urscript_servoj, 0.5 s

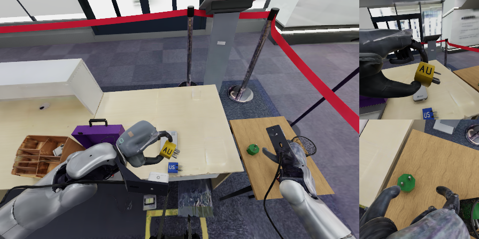R joints -10 -26 17 -80 26 -26 39, 446 -415 106, 55 15 -82, 35 -93 7, 63, tips 72 72 134, 63 153 132, 38 110 68, 21 117 74, -1 120 70. L joints -41 20 -57 -100 -33 -15 7, 389 18 263, 16 -52 -84, -75 49 -45, 44, tips 54 -93 137, 44 -153 138, 17 -116 74, -1 -125 83, -22 -128 77. Camera 227 -33 638, 58 1 -82, -3 -100 -3
servoj([-0.1745, -0.4518, 0.3050, -1.4018, 0.4476, -0.4581, 0.6864]) # right
rq_move(101) # right
set_thumb([0.072, 0.072, 0.134]) # right
set_index([0.063, 0.153, 0.132]) # right
set_middle([0.038, 0.110, 0.068]) # right
set_ring([0.021, 0.117, 0.074]) # right
set_little([-0.001, 0.120, 0.070]) # right
servoj([-0.7216, 0.3451, -0.9918, -1.7403, -0.5787, -0.2546, 0.1215]) # left
rq_move(148) # left
set_thumb([0.054, -0.093, 0.137]) # left
set_index([0.044, -0.153, 0.138]) # left
set_middle([0.017, -0.116, 0.074]) # left
set_ring([-0.001, -0.125, 0.083]) # left
set_little([-0.022, -0.128, 0.077]) # left

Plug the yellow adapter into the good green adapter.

servoj([-0.1650, -0.1414, 0.0309, -1.3348, 0.7347, -0.2952, 0.6881]) # right
rq_move(91) # right
set_index([0.063, 0.152, 0.132]) # right
servoj([-0.6186, 0.3334, -0.9587, -1.7950, -0.6105, -0.1614, 0.2456]) # left
rq_move(181) # left
set_thumb([0.054, -0.092, 0.137]) # left
